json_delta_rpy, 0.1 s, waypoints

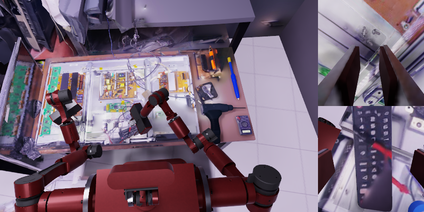R 381 94 72, -19 46 -87, 93 38 0, 76. L 470 458 58, 1 -1 -100, 60 -80 1, 18. Camera -4 -47 1244, 40 -1 -92, -7 -100 -1

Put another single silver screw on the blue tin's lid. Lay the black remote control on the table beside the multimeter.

{"right": {"rotation": {"roll": 0.0, "pitch": -0.1, "yaw": -0.1}}, "left": {"position": {"x": -2.6, "y": -1.1, "z": -7.4}, "rotation": {"roll": 0.5, "pitch": -0.1, "yaw": 1.7}}}
